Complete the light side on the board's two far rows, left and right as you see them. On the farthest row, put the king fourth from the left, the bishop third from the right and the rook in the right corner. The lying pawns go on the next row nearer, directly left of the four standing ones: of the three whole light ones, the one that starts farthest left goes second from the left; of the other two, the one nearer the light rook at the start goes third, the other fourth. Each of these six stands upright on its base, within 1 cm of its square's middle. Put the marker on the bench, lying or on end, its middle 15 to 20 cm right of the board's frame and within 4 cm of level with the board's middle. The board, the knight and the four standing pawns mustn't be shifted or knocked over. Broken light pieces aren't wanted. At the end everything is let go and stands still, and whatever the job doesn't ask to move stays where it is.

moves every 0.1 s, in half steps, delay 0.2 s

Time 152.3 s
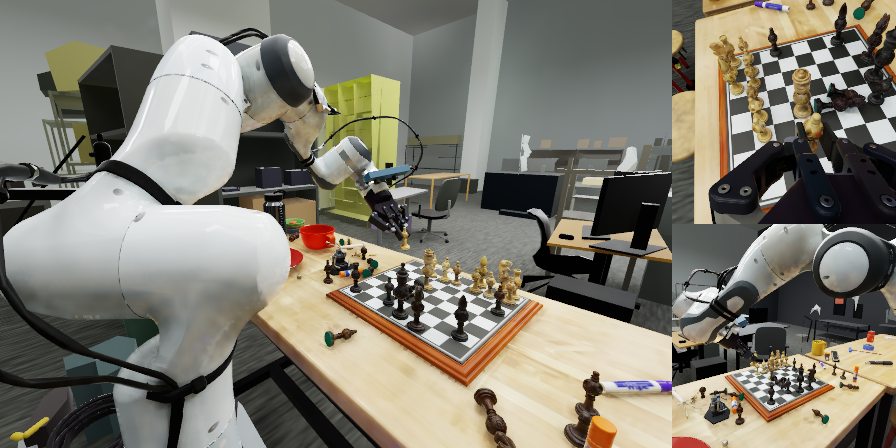C514 R548557433542565437412513454021e465475377

R533520535484496507490
R525522532489498503490
R520522530490500501490
R518522527492500500490
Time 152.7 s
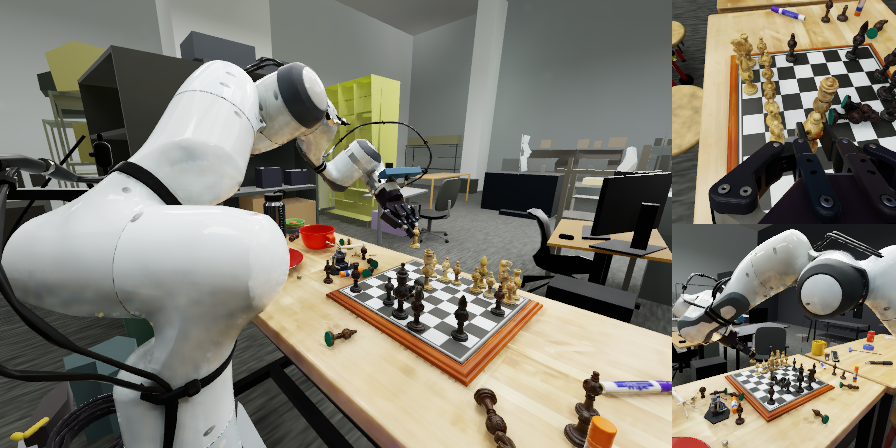C514 R556556435542563434414503449021e470483382

R512522524493502498490
R509522524493502498490
R507522521494502497490
R507522521494502497490
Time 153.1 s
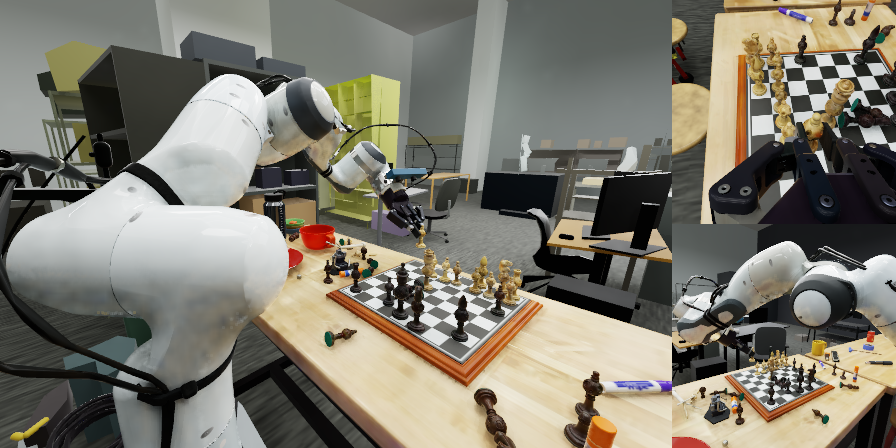C514 R561557437541562433415500447021e473488384

R505524520494502497490
R498522518496502498490
R493522515496504498490
R488520514496504498490
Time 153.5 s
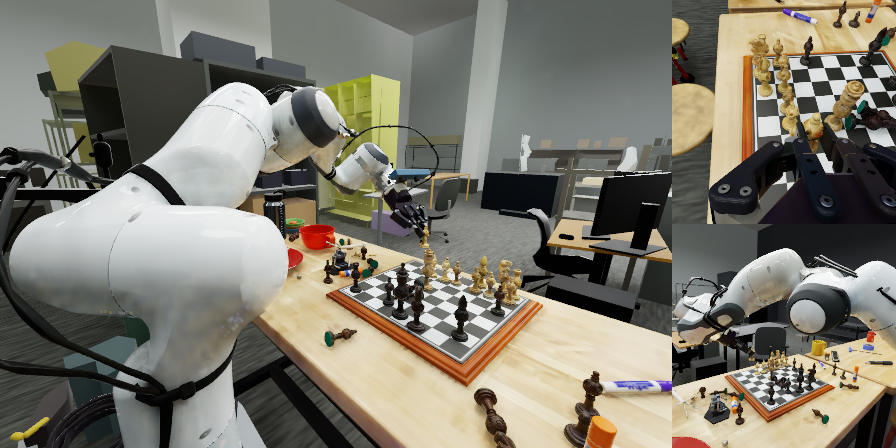C514 R563557438542562433415500447021e475491385

R485518514496504498490
R485520514
R487520512
R490518512
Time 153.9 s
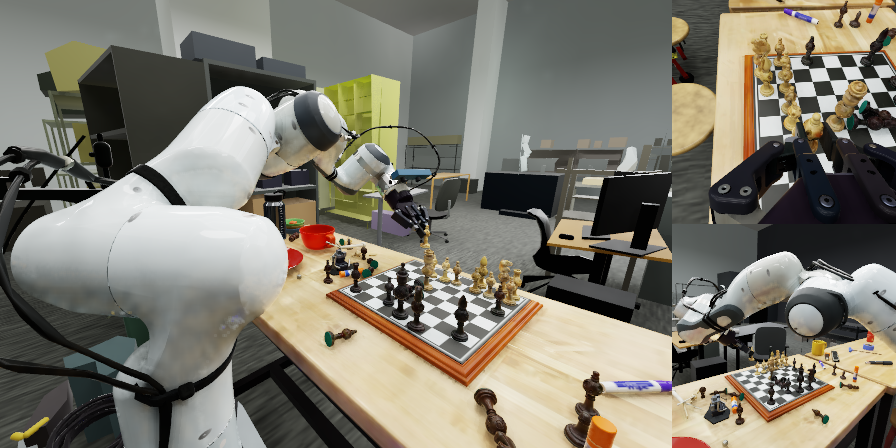C514 R564558439541562433415499447021e476494386

R495510513
R498502510
R500494506
R500492503
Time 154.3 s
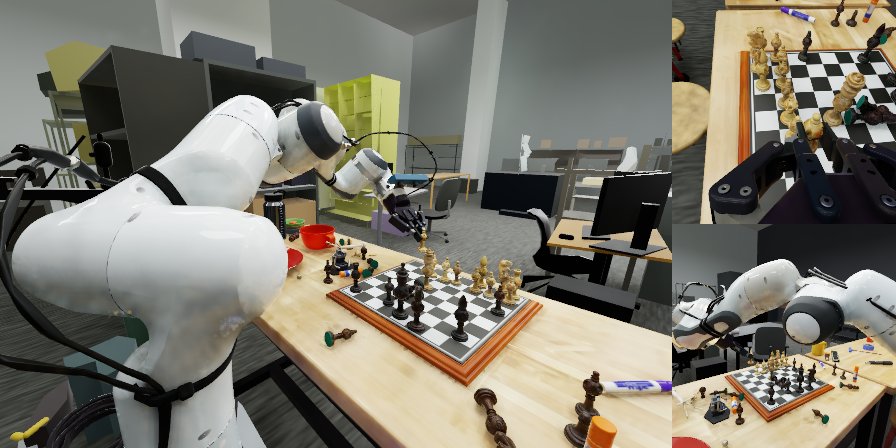C514 R562561439540560431415497448021e477497387

R500492500
R500496497
R499500496
R496500496
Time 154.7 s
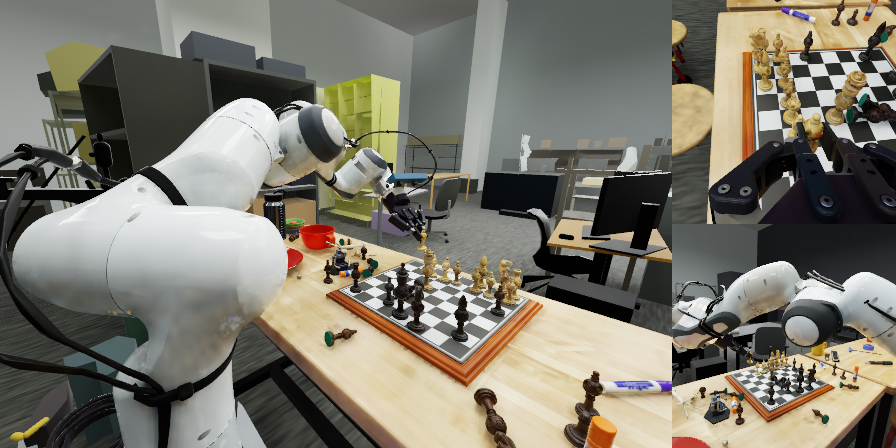C514 R563560441541560431415499448021e477498387

R496500496
R496500496
R497500497
R499500496
R499500496
R499500496
R497498497
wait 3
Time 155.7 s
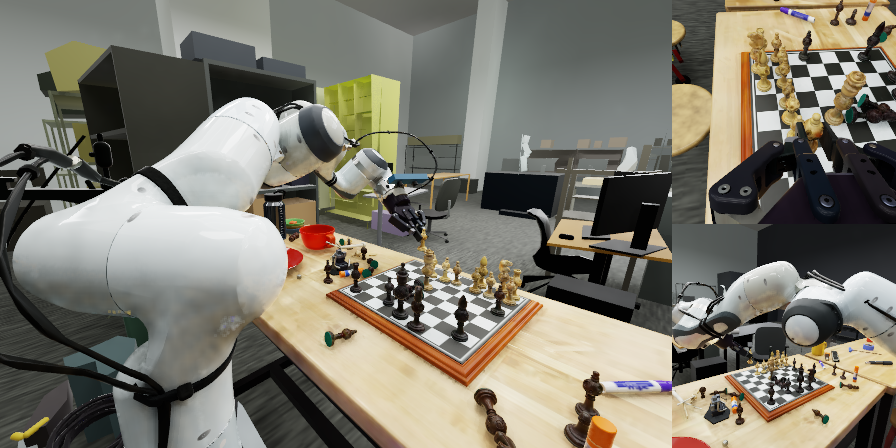C514 R563560440540560431414499449021e477498387

hold
hold
R503502503
R503502503
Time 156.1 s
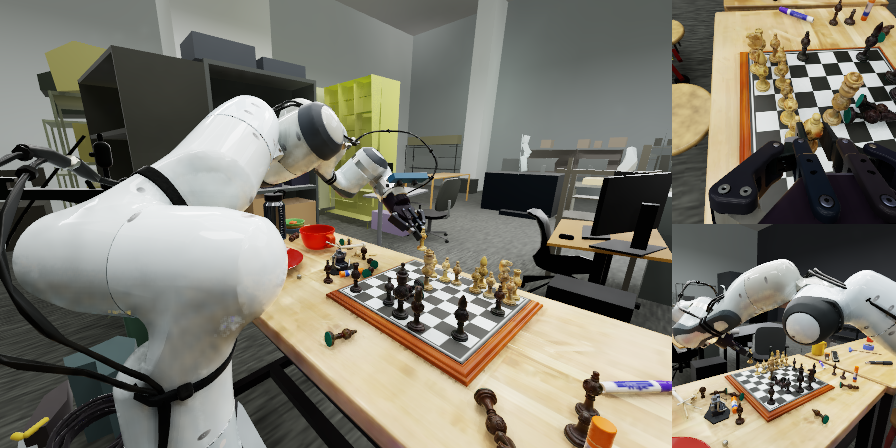C514 R562560440540560431414498449021e477497387

R504500502
R504500502
R504498502
R503498500
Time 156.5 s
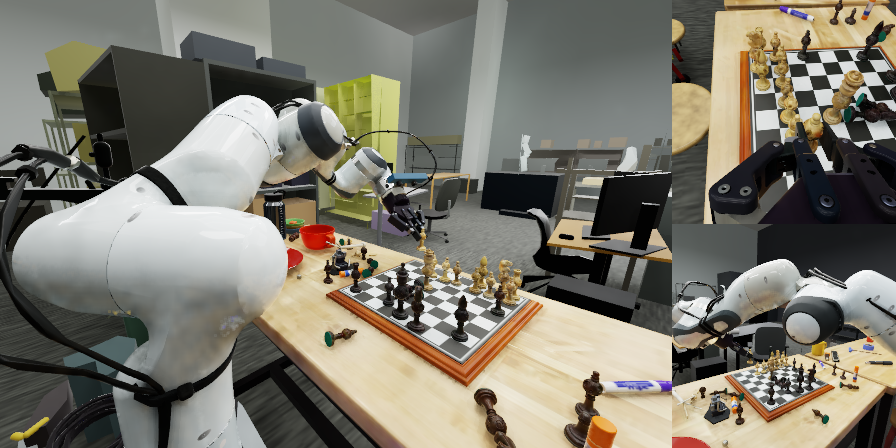C514 R562560440540560431414499448021e477497387

R503498500
R503516500
R504534502
R503552500
R501562501
R500554503
R498552504
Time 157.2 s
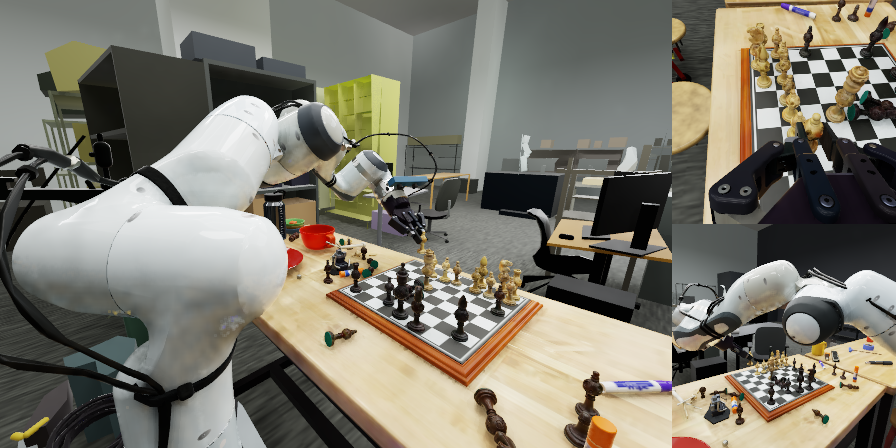C514 R562562440541561432415499448021e477497387

R500546506
R498542507
R500538506
R500536506
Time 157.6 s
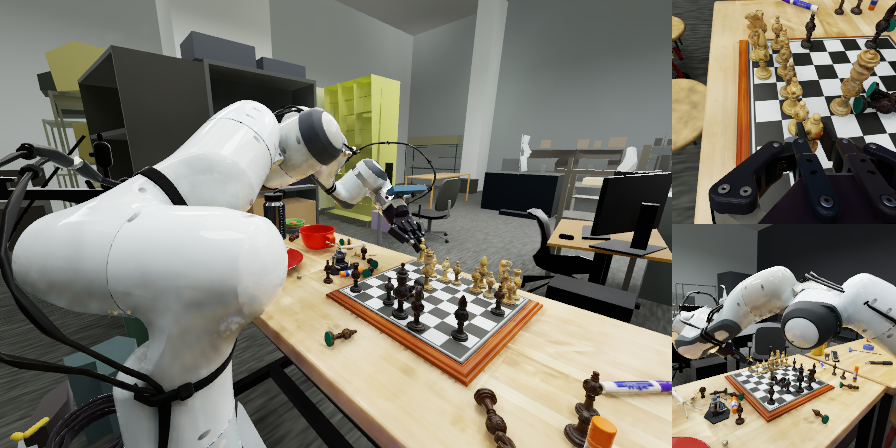C514 R562569440541560431415499448021e477499388

R498536504
R498536504
R498532504
R498528504
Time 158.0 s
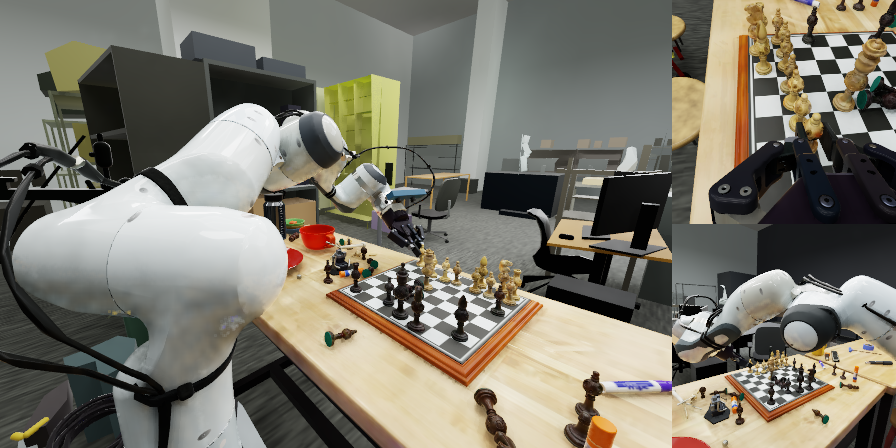C514 R562573440542559431415499448021e477501388

R500526506
R500524506
R500522506
R500520506
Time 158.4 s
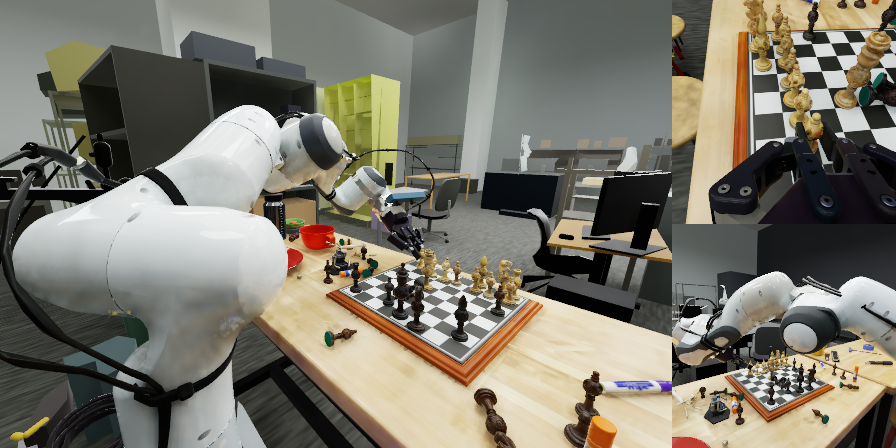C514 R562574440542559431415500447021e477502389

R500518506
R500516506
R503510506
R503504506
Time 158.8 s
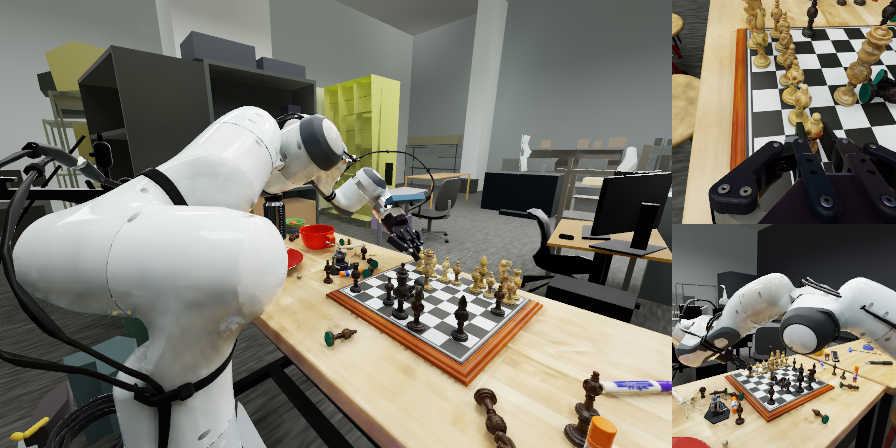C514 R562576440541559431415499448021e477502389

R503500506
R501498504
hold
hold
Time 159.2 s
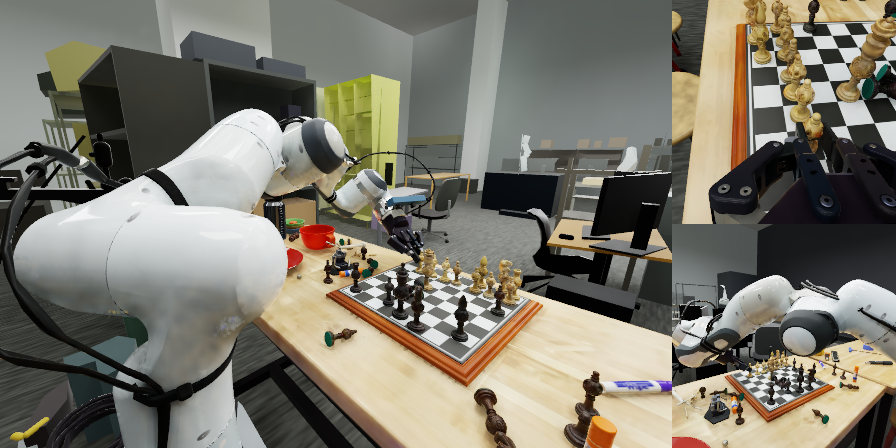C514 R562577440541560432415499448021e478504389

R497498497
R497498494
R497498494
R497496494
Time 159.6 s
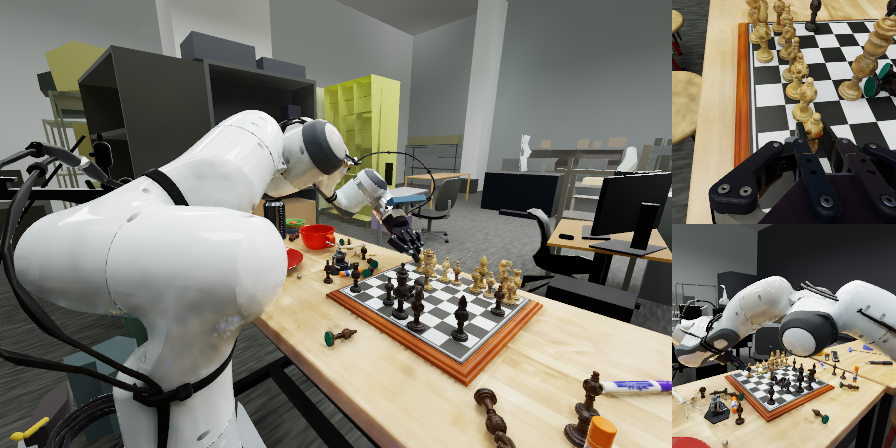C514 R563577441541561432415500448021e478504389

R499496496
R497498497
hold
R499498499499498499524
R500498500499498499524
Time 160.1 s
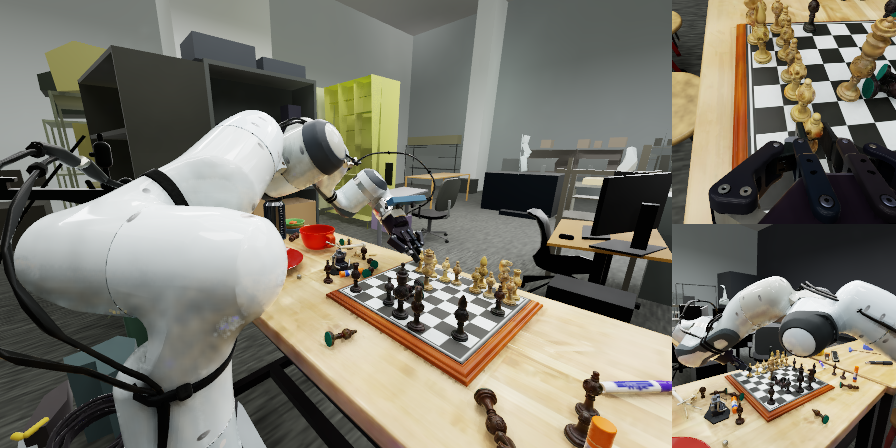C514 R562577440541560431414499448021e478504389

R500498500499498499524
R500498500499498499515
R500498500499498499505
hold
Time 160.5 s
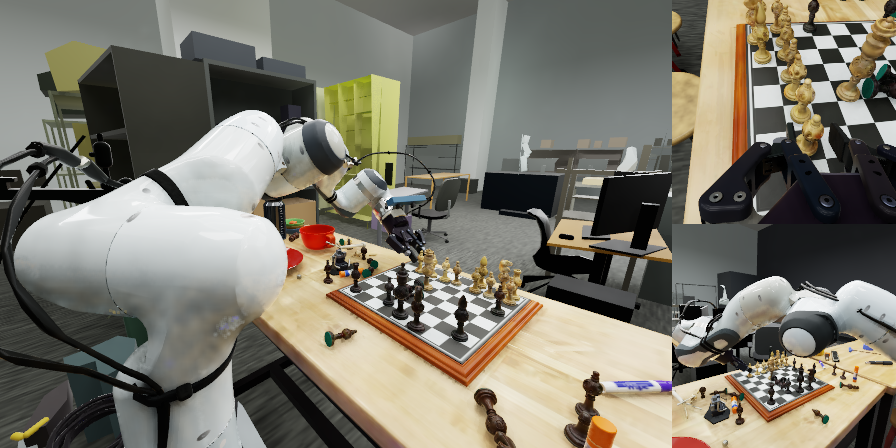C514 R562577440541560431414499448043e478504389

hold
hold
hold
R503498497
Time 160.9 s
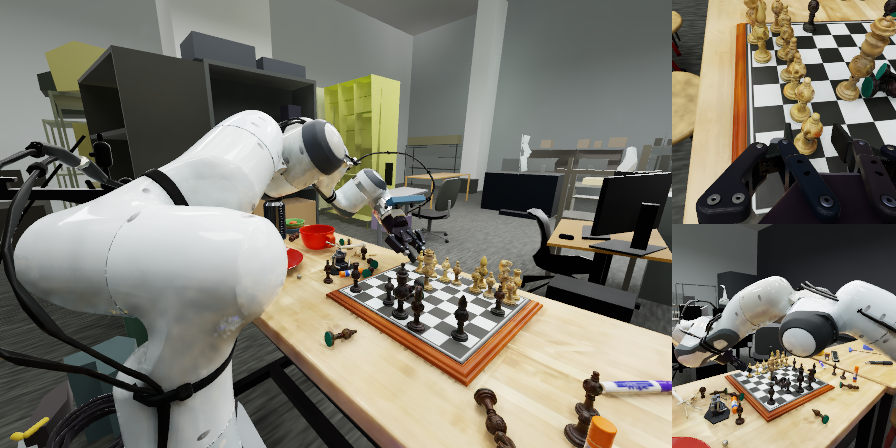C514 R562577441541560432414499448045e478504389

R504498496
R500488503
R494476511
R487452518
R480430522
R482410487509506497500
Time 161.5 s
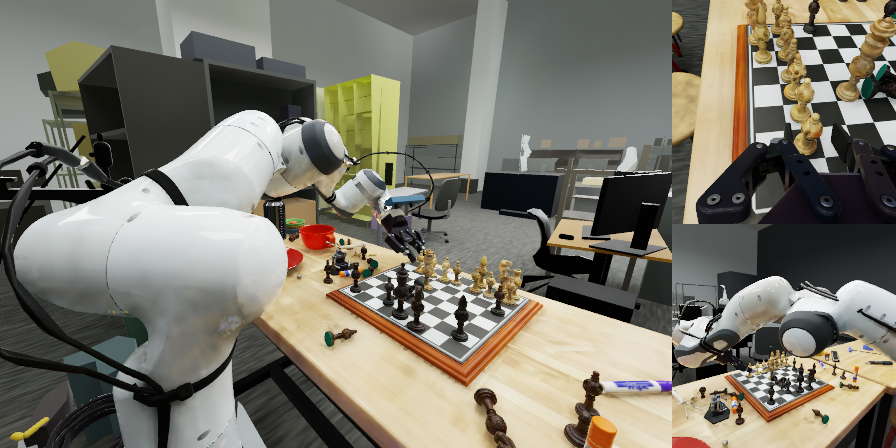C514 R562577441542560431415499448045e477504389

R485422476510506499500
R488412435517512498500
R488432432530520494500
R486452436540526490500
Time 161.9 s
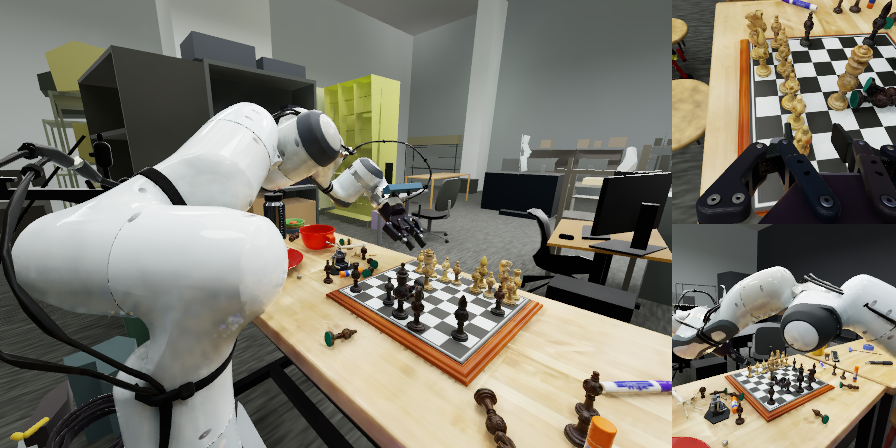C514 R560566441542560432414502448045e475498388

R482472446546532490500
R477486456550534491500
R474496464551538493500
R474498470552540494500
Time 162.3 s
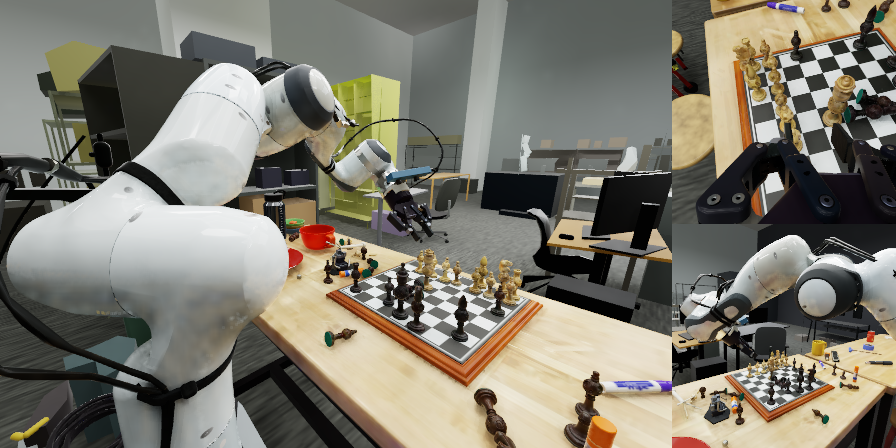C514 R562558434539567437410514459045e473482380

R475496474551542496506
R477494478551542496506
R478492480550544497506
R478492482551544499500
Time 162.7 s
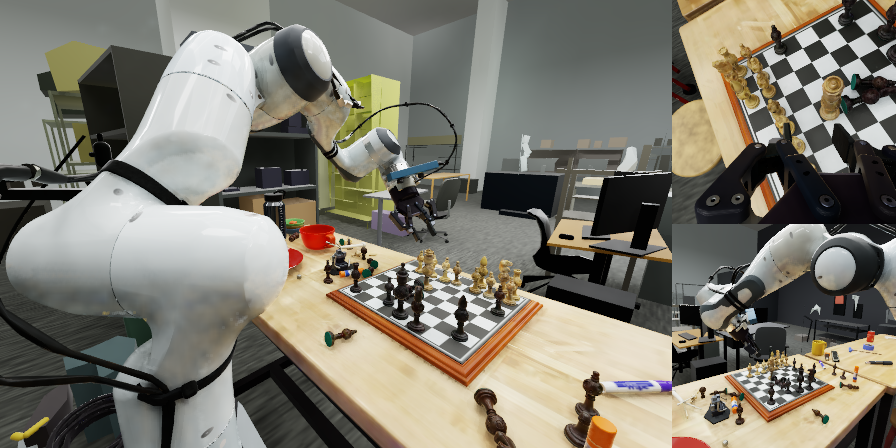C514 R561557429533578446406526480049e472472373

R478490482550546500500
R479488484548548501500
R479486484547548503500
R482486487548548504500
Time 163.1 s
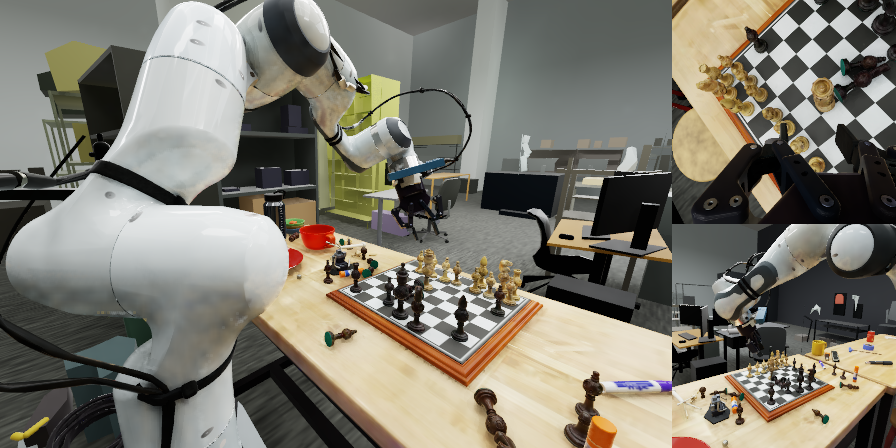C514 R561556426525587457405530505053e472464365

R483486485547550505500
R486484485547552505500
R488484484544552508500
R488482484544552508500
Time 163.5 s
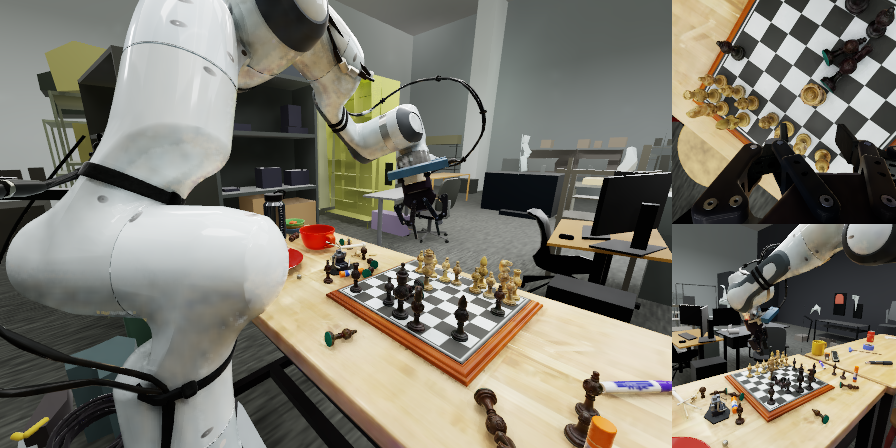C514 R560554423517594470409527531053e472458357

R488480484542552510500
R489478483541552511500
R491480481536546512500
R492484480529538511500
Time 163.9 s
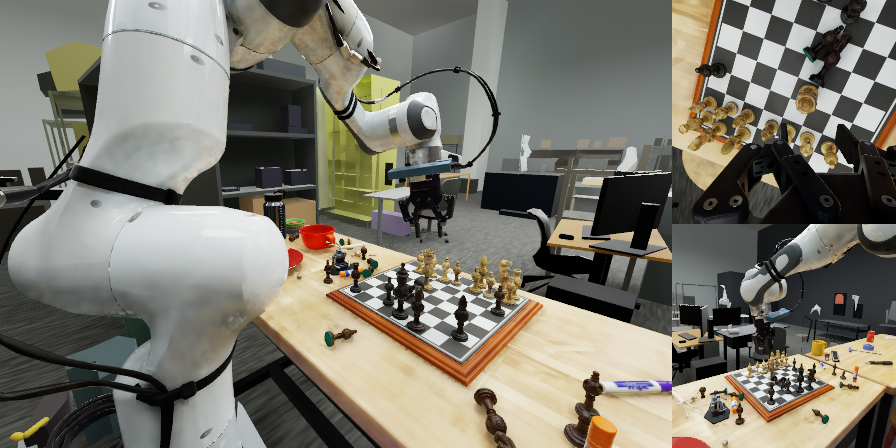C514 R559553420509598483418517555053e473454350

R493486484525530509500
R495490489521526508500
R496490493520522506500
R497496500517518503500
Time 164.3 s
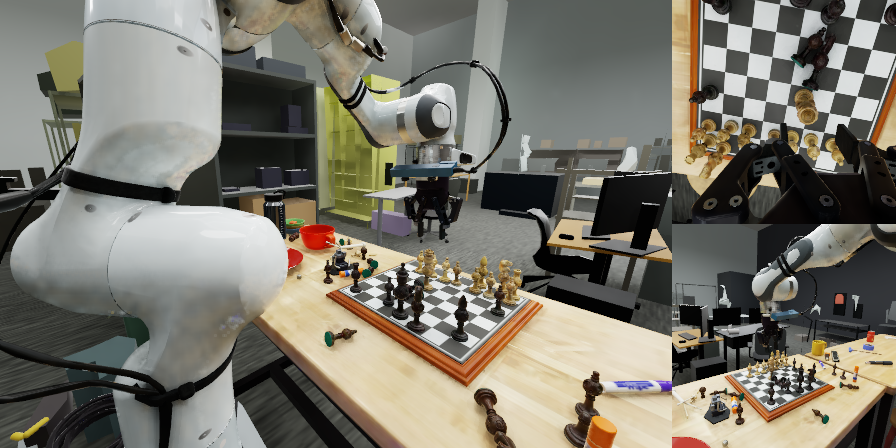C514 R559552415502600492428507569053e473451343

R498500504513514502500
R500500508511510500500
R500496511510508502500
R501492513510508502500
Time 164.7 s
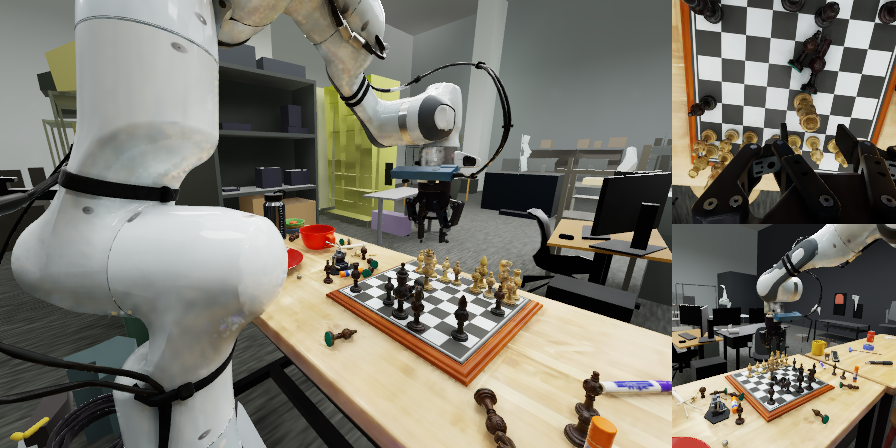C514 R558553413501600495431504573053e473450341

R502488514510508502500
R502488514510506502500
R504488513510506502500
R504488510508506500500
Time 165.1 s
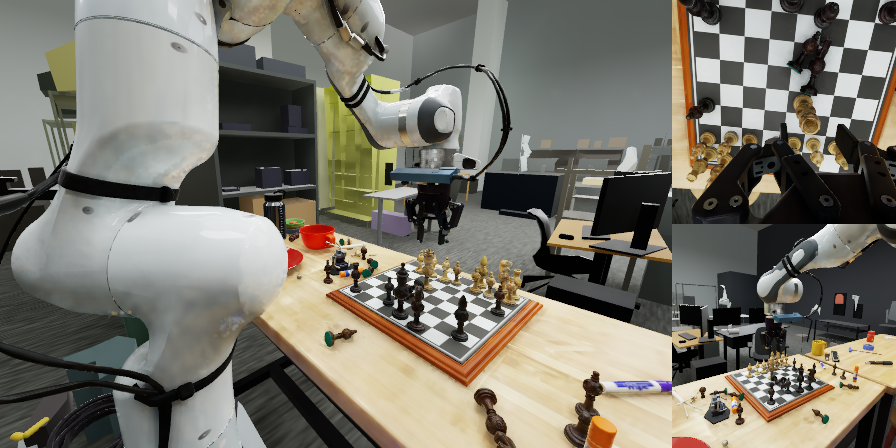C514 R558554413500600495432503573053e473450341

R504490504506504500500
R501492501
R499498501
hold
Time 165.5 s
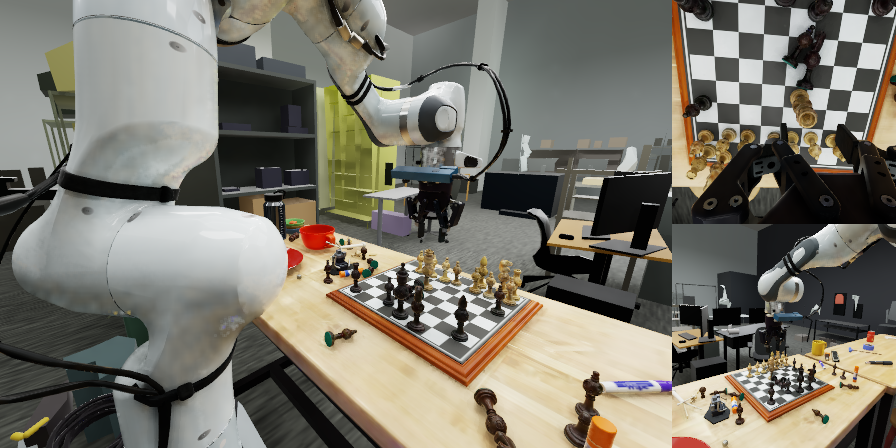C514 R558553414500600499434500575053e473450340

R497504503
R499504501
hold
hold
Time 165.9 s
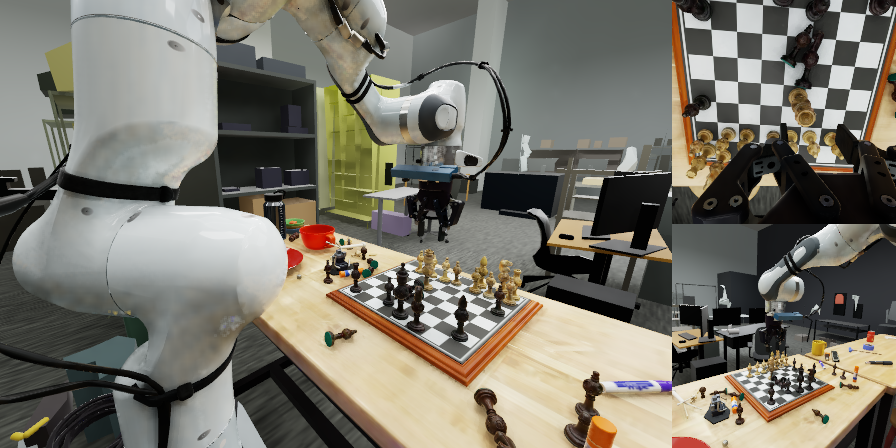C514 R558552415500600500434500575053e473450339

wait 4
R501524499
R501542499
R501544499
R503546500
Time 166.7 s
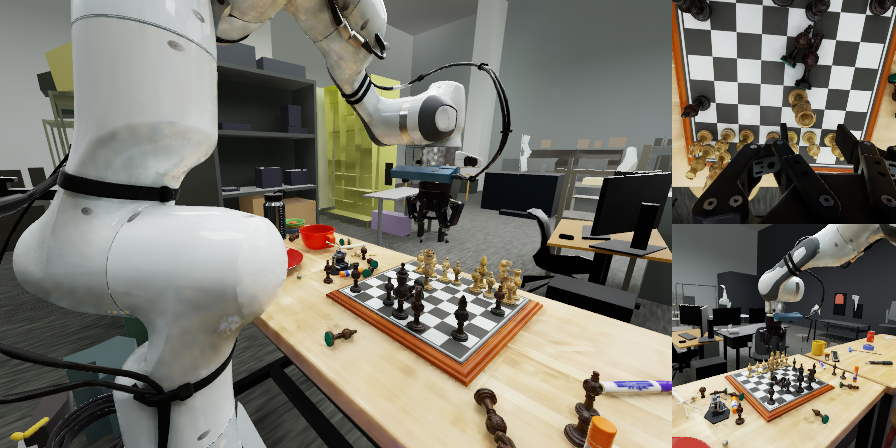C514 R558553415500600500434500575053e473450340

R504542502
R506538503
R507528502
R507524502
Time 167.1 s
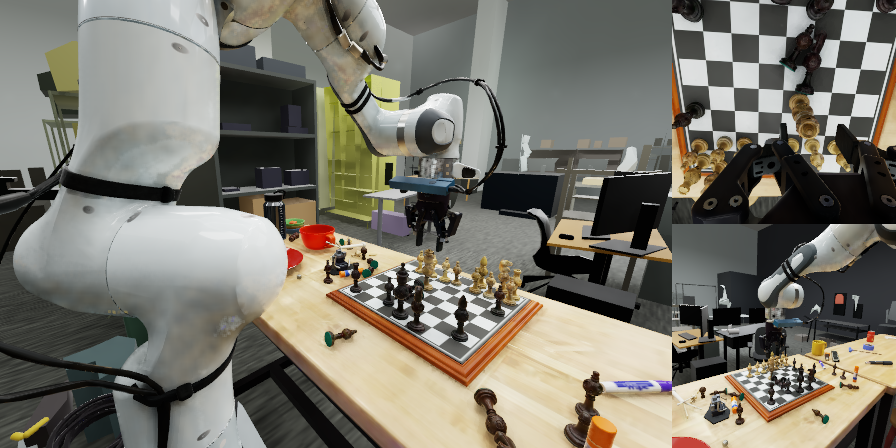C514 R558560414500600500435500576053e473450341

R506522500
R504522502
R504522502
R504522502
